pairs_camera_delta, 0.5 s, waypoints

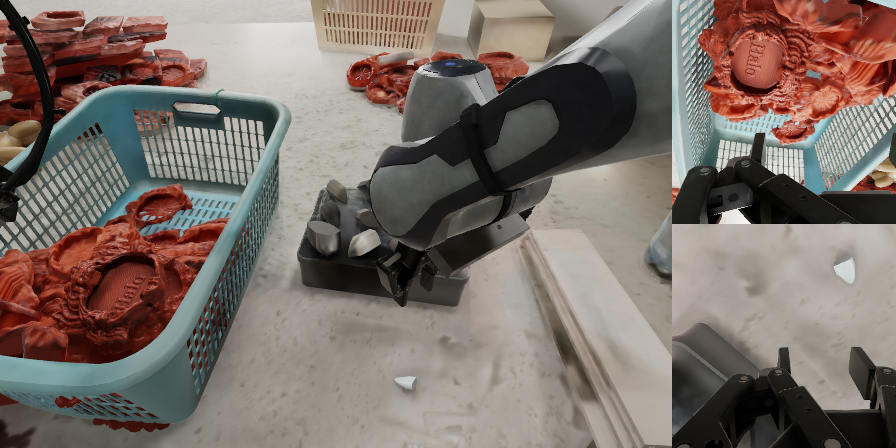R 117 100 698, 0 76 65, -82 37 -43, 48. L -348 -8 434, -3 35 94, -100 5 -5, 88. Camera 672, 0 -75 -66

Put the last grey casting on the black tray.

R: position x=-4 y=+75 z=-27 rotation rx=+0.8 ry=-9.5 rz=-7.8 grip=-1
